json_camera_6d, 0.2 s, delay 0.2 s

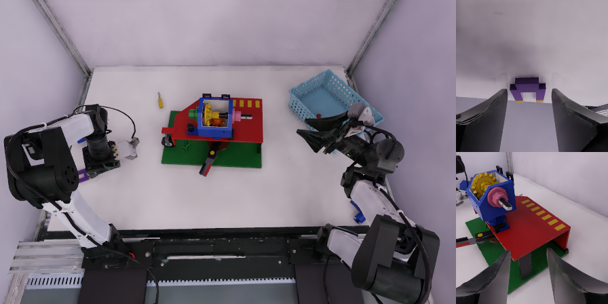R 216 -71 702, -80 -58 16, 60 -71 38, 39. L -465 58 882, -25 55 80, 39 81 -44, 46. Camera 837, 1 -47 -88
{"right": {"position": [0.216, -0.071, 0.702], "rotation": [0.102, -0.398, -0.912, 0.596, -0.709, 0.376], "gripper": 0.039}, "left": {"position": [-0.465, 0.058, 0.882], "rotation": [0.888, -0.199, 0.415, 0.386, 0.812, -0.438], "gripper": 0.046}}

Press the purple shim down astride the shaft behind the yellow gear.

{"right": {"position": [0.216, -0.071, 0.702], "rotation": [0.101, -0.397, -0.912, 0.597, -0.710, 0.375], "gripper": 0.039}, "left": {"position": [-0.471, 0.064, 0.893], "rotation": [0.884, -0.207, 0.419, 0.393, 0.815, -0.427], "gripper": 0.046}}
